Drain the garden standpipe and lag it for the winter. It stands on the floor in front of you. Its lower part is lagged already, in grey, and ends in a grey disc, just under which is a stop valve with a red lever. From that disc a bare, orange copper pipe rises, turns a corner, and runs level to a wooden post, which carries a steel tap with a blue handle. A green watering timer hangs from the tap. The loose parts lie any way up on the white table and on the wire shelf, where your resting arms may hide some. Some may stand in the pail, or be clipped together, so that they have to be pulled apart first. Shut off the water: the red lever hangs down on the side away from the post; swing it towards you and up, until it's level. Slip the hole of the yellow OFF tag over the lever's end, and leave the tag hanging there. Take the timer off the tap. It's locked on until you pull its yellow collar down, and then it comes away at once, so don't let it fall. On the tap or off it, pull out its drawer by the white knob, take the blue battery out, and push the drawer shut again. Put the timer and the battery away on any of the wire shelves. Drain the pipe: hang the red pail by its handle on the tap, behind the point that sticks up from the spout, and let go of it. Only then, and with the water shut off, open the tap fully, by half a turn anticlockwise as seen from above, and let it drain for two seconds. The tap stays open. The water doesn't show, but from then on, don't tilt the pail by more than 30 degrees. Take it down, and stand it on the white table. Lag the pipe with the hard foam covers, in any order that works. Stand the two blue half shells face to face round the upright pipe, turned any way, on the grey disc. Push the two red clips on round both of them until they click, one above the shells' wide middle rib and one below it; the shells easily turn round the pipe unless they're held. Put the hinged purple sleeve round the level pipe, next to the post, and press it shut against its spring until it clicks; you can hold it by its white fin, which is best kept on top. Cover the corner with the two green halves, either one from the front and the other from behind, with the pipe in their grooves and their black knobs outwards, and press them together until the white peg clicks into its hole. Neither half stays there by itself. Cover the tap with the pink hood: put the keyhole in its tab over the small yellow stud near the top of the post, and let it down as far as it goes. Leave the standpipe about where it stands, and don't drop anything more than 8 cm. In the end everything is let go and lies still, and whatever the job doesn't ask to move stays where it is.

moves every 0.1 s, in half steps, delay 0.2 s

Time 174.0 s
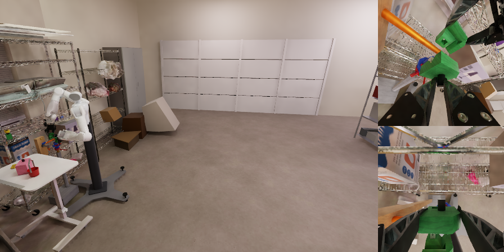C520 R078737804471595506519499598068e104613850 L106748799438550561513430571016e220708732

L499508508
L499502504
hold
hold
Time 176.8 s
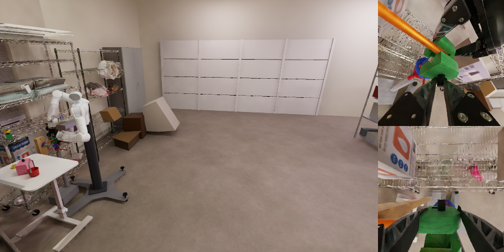C520 R081750804474596505519500598068e101621845 L102751801440550562513430570016e214711734

L480500503
L482500504
L486500503
L489500502
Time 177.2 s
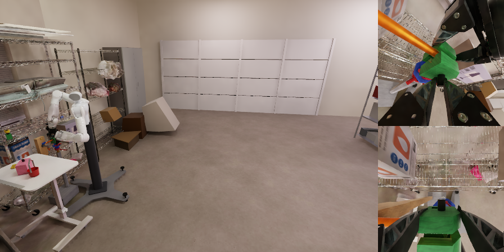C520 R082750804474597504519501598068e101621845 L098751802440550562513430570016e211713735

R504500501 L487500502
R504500499 L487500502
R506500500 L487500502
R506500500 L493500502
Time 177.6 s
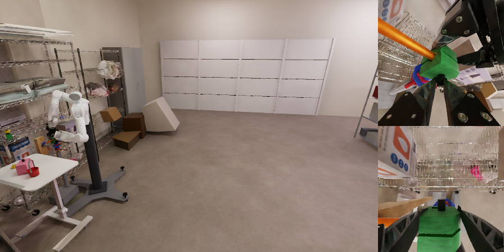C520 R082750804474597504519501598068e101621845 L096751802440550562514430570016e209713736

R507502498
R507502498
R505502498
R505502498
R507502498
R507502498
R505502498
R505502498
R507502498
R507502498
R505502498
R505502498
R507502498
R507502498
R505502498501500498517 L496500499502500501516
R505502498501500498517 L496500499502500501516
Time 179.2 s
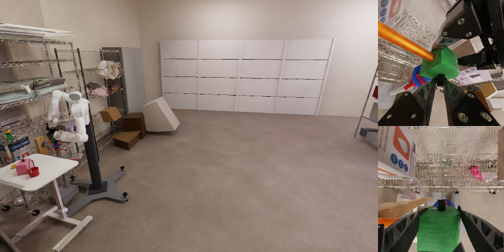C520 R081749804474596504520501598068e101621845 L095751803440550562514430570016e208714736

R505502498501500498514 L498500499500498500513
hold
hold
hold
